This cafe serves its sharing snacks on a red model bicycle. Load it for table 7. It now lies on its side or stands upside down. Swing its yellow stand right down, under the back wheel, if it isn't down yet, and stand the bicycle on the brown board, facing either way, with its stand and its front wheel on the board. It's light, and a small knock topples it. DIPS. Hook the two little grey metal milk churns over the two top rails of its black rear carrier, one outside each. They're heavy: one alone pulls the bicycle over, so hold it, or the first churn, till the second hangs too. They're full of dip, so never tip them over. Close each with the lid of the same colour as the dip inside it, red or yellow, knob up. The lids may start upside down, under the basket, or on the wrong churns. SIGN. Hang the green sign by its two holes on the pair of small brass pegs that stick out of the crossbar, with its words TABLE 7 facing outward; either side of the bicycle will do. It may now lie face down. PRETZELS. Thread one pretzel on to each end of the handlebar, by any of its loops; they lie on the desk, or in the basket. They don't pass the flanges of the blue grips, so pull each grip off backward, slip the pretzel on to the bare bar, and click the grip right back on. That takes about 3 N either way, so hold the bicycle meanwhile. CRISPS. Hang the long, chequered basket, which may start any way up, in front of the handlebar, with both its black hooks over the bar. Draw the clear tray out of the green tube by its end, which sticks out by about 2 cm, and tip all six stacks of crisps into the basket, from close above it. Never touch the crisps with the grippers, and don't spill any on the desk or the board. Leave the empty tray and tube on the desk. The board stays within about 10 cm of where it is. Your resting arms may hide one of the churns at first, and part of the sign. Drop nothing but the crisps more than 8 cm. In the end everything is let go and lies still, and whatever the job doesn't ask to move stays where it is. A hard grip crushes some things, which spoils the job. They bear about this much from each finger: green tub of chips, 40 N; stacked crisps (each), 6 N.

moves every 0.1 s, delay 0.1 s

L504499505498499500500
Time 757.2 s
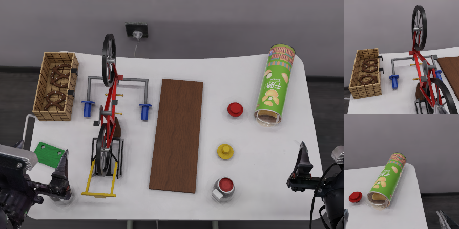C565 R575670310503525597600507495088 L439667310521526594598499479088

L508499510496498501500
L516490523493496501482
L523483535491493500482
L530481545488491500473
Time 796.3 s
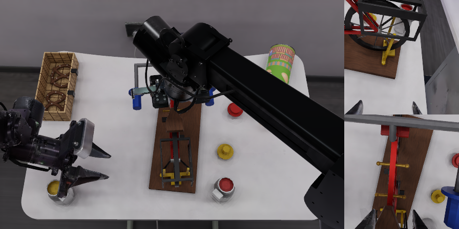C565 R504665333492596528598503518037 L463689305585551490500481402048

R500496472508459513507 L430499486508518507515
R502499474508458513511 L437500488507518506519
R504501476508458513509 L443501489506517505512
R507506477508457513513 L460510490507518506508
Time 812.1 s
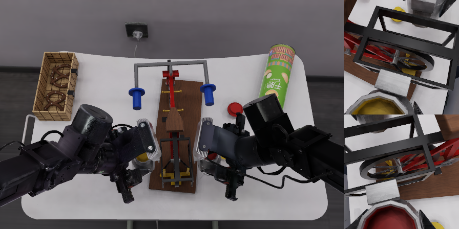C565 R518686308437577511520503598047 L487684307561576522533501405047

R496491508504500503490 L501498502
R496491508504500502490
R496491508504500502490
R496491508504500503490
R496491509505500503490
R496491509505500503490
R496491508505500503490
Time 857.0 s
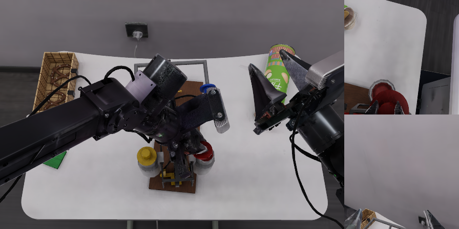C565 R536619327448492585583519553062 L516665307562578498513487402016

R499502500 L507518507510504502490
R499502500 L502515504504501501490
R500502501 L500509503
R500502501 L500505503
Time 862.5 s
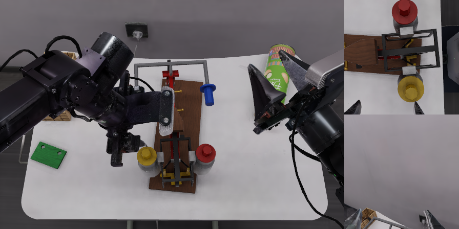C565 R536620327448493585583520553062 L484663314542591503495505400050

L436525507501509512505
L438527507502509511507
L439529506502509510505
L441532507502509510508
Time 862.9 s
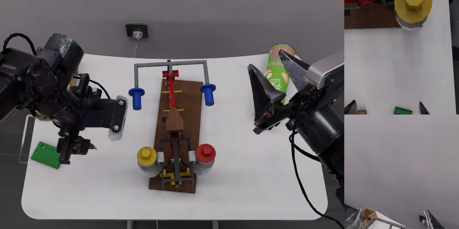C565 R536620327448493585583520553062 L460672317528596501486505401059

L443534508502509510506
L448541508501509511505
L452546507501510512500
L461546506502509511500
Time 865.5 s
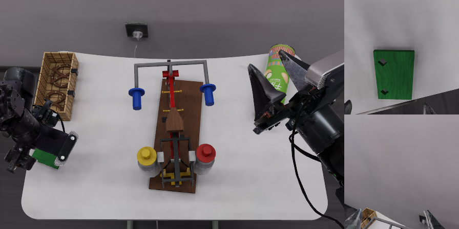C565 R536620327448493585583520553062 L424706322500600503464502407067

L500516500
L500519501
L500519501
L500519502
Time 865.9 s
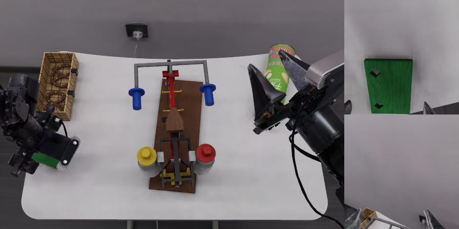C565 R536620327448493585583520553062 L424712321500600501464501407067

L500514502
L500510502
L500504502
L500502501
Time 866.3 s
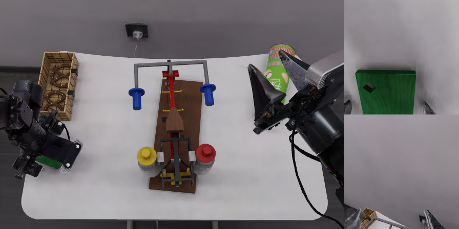C565 R536620327448493585583520553062 L424717321500600502464502407067

hold
hold
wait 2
L500500500499500500460
L500500500499500499460
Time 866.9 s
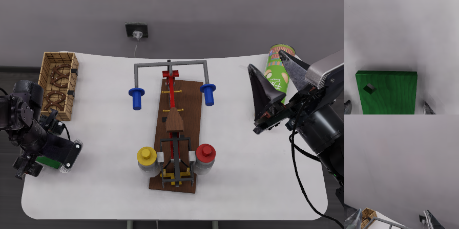C565 R536620327448493585583520553062 L424717322500600502464502407060

L500500500500500499460
L500499500500500500460
L501499500500500499460
L501500500500500499460
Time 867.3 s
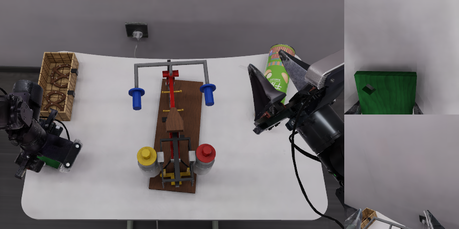C565 R536620327448493585583520553062 L424717322500600502464502407047

L501499500
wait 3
R498501500495498503500 L501492500
R496503500490497505500 L501484500
R492506501479495510500 L505473500503502498490
R490510502470494513500 L509465501506505496490
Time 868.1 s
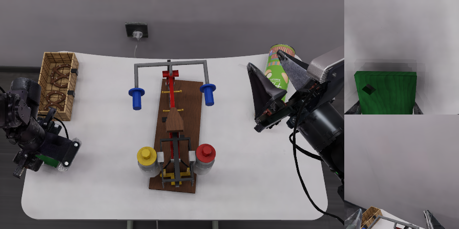C565 R535620327446497584580528553062 L424714322500600503464503407047

R488514502464492516507 L522459502514513490490
R488516501462492517507 L533457502522520484490
R487516500461492517507 L544454504526524482490
R487514499461492517500 L548450508527525482490
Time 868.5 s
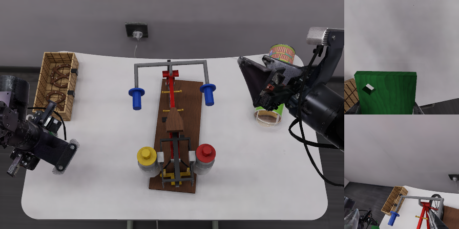C565 R531623329437521575567563539069 L432698322515596522451526417047

R487513498462492517505 L553448508525523483490
R487513497462491517500 L554448507522520485490
R487511497462491517505 L555448505521518486490
R487510496462491517500 L554448505520517486490
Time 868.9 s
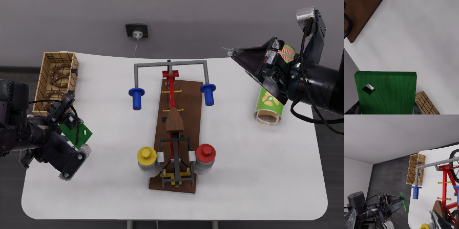C565 R526626330425537554549587508074 L451679323542581541439559446047

R487509495462492517505 L555446507520517485490
R487508495462492518500 L555445507521517485490
R487507496463492518505 L556444506521517484490
R487506496463491518500 L556443506521517484490
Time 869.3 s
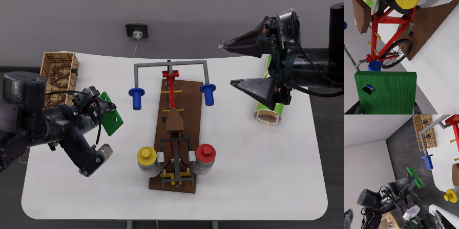C565 R522630330412539528530590468080 L471661325564561546441578478047

R488505496463491517505 L555443506523517483490
R488504496463491517500 L554445505524518483490
R490502495468493516500 L550451504526521482490
R492501495472494514500 L545456502529523480490
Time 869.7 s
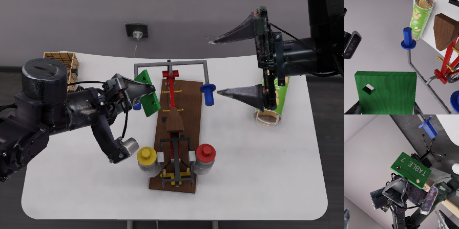C565 R517633331404528504518572433085 L491644326584535542456589512047

R494498497481495510500 L536464501527521482490
R496499498487496507500 L529468499525519484490
R498497497494498504500 L519475499518513488490
R499497497497498503500 L513479498513509491490
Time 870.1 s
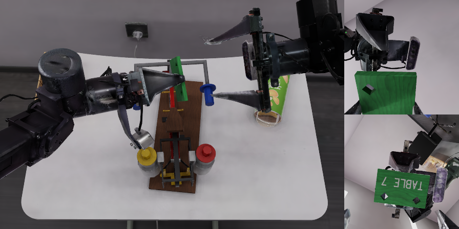C565 R516634331402518495514557419085 L504635327596509525480587545047

R499498497 L507485499508504495490
R500498496 L503490499505502497490
R500498496 L502492500503501498490
R500498496 L502493500503501498490
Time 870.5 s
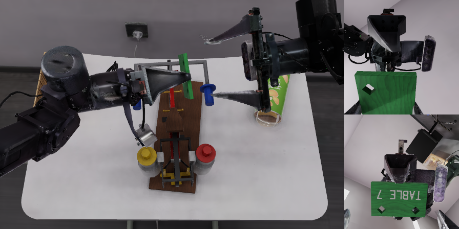C565 R516633331402517494514556418085 L506633327598503521487584552047

R500498497 L501493500503500498490
R500498497 L501493500502500498490
R499498497 L501493500
R499498497 L501494500
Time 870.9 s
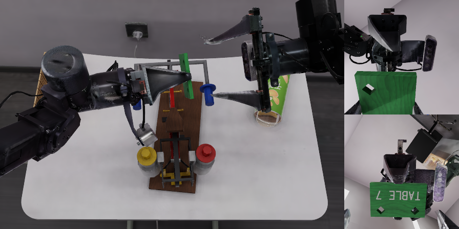C565 R516633331402517494514556418085 L506632327598502520487584553047

R500498497 L501494500
R500498497 L501494500
R499498497 L501494500
R499498497 L501494500
R500498497 L501495500
R500498497 L501496500
R500498497 L500497501
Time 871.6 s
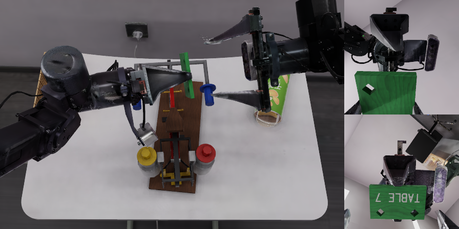C565 R516633331402517494514556418085 L506631327598501520488584553047

R499498497 L500498501
R500499497
R500499497
R500499497
R499498497
R499498496
R500499497
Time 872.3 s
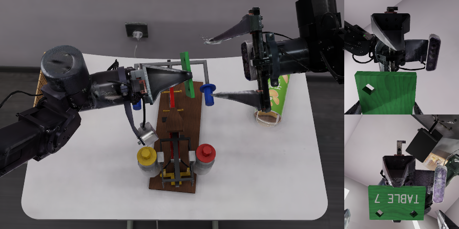C565 R516633331402516494514556418085 L507631327598501520489584554047

R500499498
R500499497
R500499497
R493500497
R487501497
R480500497
R477500498
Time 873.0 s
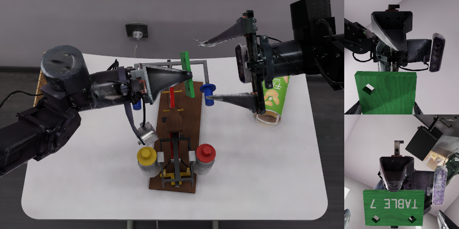C565 R512634330401515493515555418085 L507631327598500520489584554047

R481500499
R486500500
R493499500
R497499500
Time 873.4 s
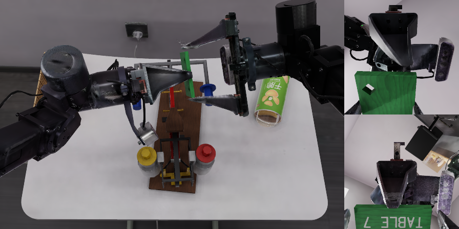C565 R506634329401515493515555418085 L507631327598500520489584554047

hold
hold
hold
R500500499500501499460
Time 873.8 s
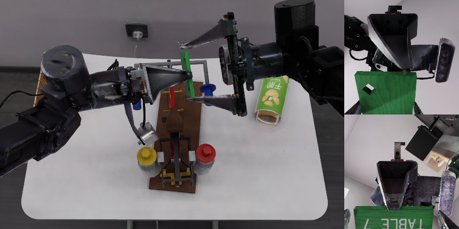C565 R505634329401515493514555418085 L507631327598500520489584554047

R500500499500501499460
R500500499500500500460
R500501499500500500460
R500500499500500500460
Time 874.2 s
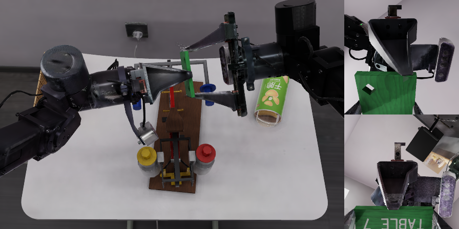C565 R506634329401515493514555418073 L507631327598500520489584554047

hold
hold
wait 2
L500500500500500500522
L500500500500500500522
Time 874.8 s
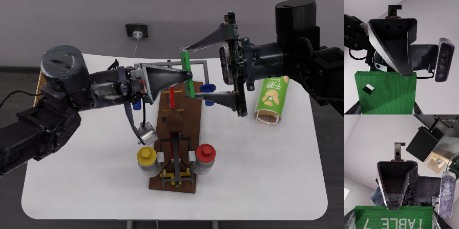C565 R506634329401516494514555418073 L507631327598500520489584554048

L500500500500500500517
hold
hold
hold
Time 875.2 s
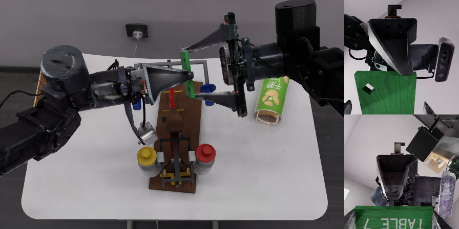C565 R506634329401516494514555418073 L507631327598500520489584554067

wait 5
L493501499
L486500497
L478500495
L474500492
R506500500 L479501493
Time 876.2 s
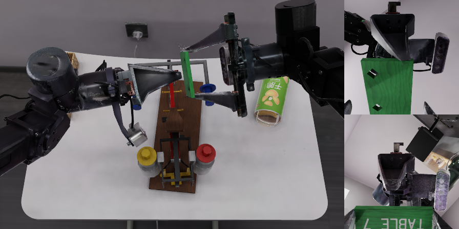C565 R506634329401516494514555418073 L500630326598500521488583554067

R513499501 L487502494
R522506505491502498490 L494502496
R527513507483504496490 L498502497
R532533510475505495490 L500502498
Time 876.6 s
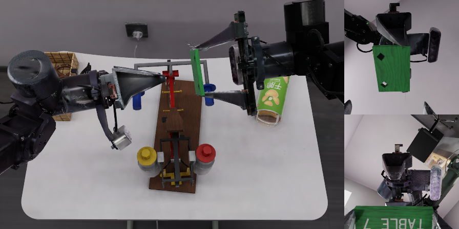C565 R511635330402517495513550414073 L496630325598500521489583554067

R536546511472505495490 L500502498
R532556510476504497490 L500502498
R526558508481503499490 L500502498
R515559509486502500490 L500502498
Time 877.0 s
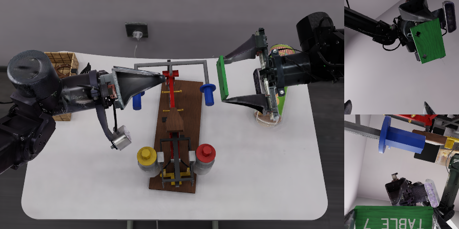C565 R524653335403523496509520402073 L496630325598500521489583554067

R510559510488503501490 L500502498
R504554510491503501490
R500549510492502501490
R492536508493502501490
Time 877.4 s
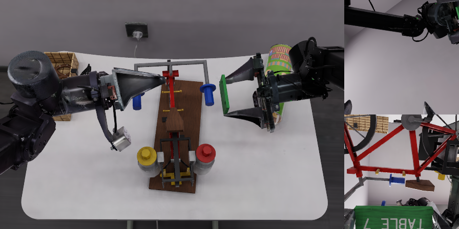C565 R527676339403523495506506400073 L496631325598500520489584554067

R485527505494502501490
R476514503496501501490
R473507502497500501490
R472502502
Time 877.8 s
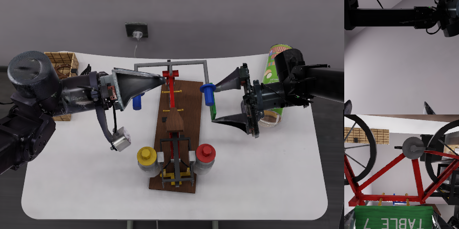C565 R521686339403523495506501400073 L496631325598500520489584554067

R473499502
R477498502
R482498502
R488499502
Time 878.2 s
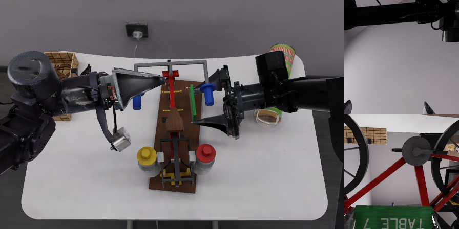C565 R511686339403522494506501400073 L496631325598500520489584554067

R491499502
R495500502
R499500501
hold
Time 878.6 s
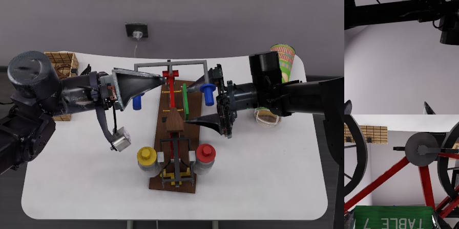C565 R507685339403522495506501400073 L496631325598500520489584554067

hold
R499501501
R498501501
R496500501
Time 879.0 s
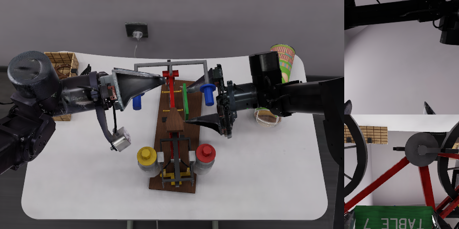C565 R507685340403522495505500400073 L496631325598500520489584554067

R495501500
R497501500
hold
hold
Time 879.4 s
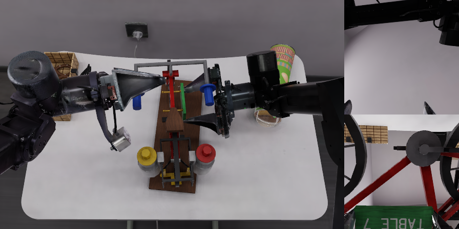C565 R506685340403522495505500400073 L496631325598500520489584554067

hold
hold
hold
hold
hold
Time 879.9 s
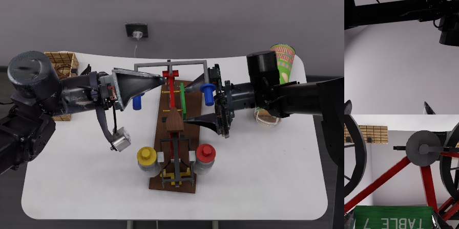C565 R506685340403522495505500400073 L496631325598500520489584554067

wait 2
R499501500
hold
R498500499
R497500499
R497500499
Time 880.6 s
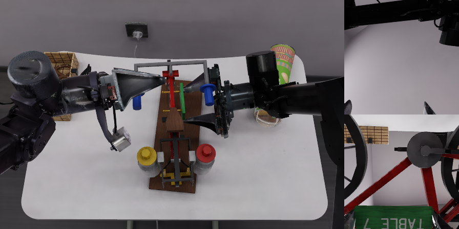C565 R505686340403523495505500400073 L496631325598500520489584554067

R497500499
hold
hold
hold
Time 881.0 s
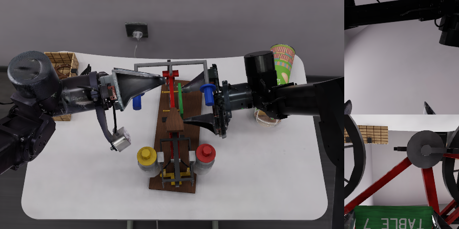C565 R505685340403522495505500400073 L496631325598500520489584554067

hold
R499501500
R498501500
R497500500
R496500500
R498500500
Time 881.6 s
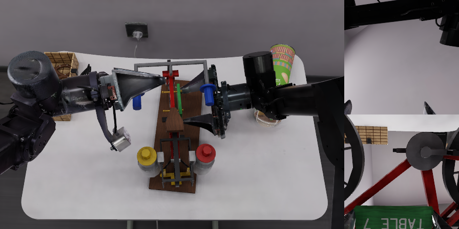C565 R504686339403522495505500400073 L496631325598500520489584554067

hold
hold
hold
R500500500500500499514
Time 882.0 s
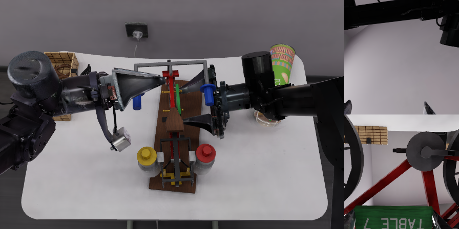C565 R503686339403522495505500400073 L496631325598500520489584554067

R500500500500500499512
R500499500500500500509
hold
R500498501
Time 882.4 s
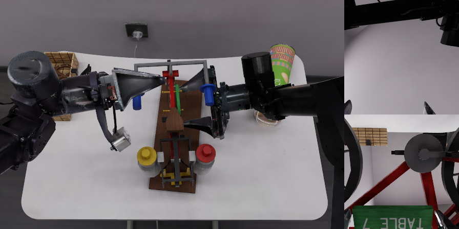C565 R503686339403523495505499400083 L496631325598500520489584554067

hold
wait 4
R508497500 L500499502495498501500
R516496501 L501498504489497501500
R528492501 L502495510477493501492
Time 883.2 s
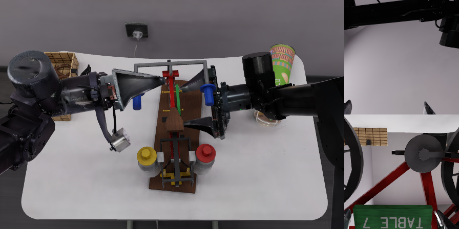C565 R505686339403523495505499400083 L496631325598501520488586550067

R536489501 L504494514468489502492
R540489499 L505499517462487503489
R540490497 L505506519460487503493
R531478494507496497496 L506516523459487503490
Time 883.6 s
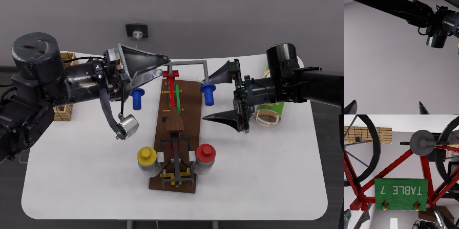C565 R519683342403524497504500400083 L497628330595513530483598514056

R523467491515494493500 L507523526458487502493
R511456491526491488489 L507528527458487502490
R504450492534489486491 L507528527459488502492
R499461490537488484486 L508530526460488503489
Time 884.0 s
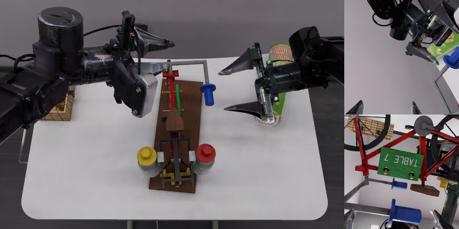C565 R527669341406534496512524404074 L500636340589532533482590461043

R497474487537488483490 L507533526460487503492
R497487487536488483486 L506535524459487503491
R497493488537489483490 L505535522459487502494
R497499489538489483486 L504535517460487502500
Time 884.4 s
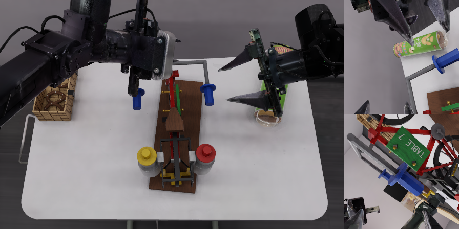C565 R525659337415553504534560428056 L503648350583549526490559420031

R497500491539489483491 L504534512460488502500
R498505495540490483492 L504529507465490501500
R500508498540491483495 L504524504470492500500
R501510502535492485500 L503515502479495500500
